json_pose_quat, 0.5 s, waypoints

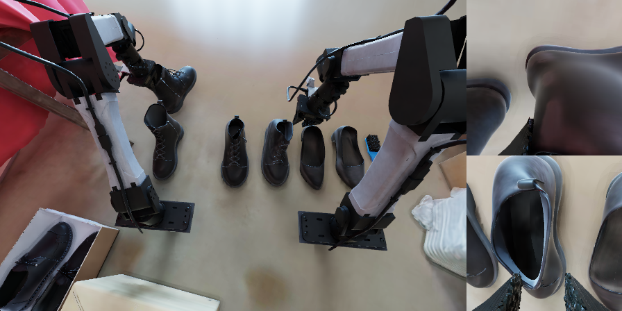R 339 -167 163, 2 28 -96, -6 -96 -28, 33. L 464 379 176, 14 -5 -99, 96 -25 14, 12. Camera -78 -1 719, 44 8 -89, 9 -100 -4
{"right": {"position": [0.339, -0.167, 0.163], "rotation": [0.140, -0.990, 0.029, -0.004], "gripper": 0.033}, "left": {"position": [0.464, 0.379, 0.176], "rotation": [0.061, 0.789, 0.611, 0.040], "gripper": 0.012}}

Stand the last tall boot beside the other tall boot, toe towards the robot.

{"right": {"position": [0.339, -0.167, 0.164], "rotation": [0.136, -0.990, 0.029, -0.005], "gripper": 0.034}, "left": {"position": [0.472, 0.378, 0.198], "rotation": [0.080, 0.790, 0.605, 0.062], "gripper": 0.000}}
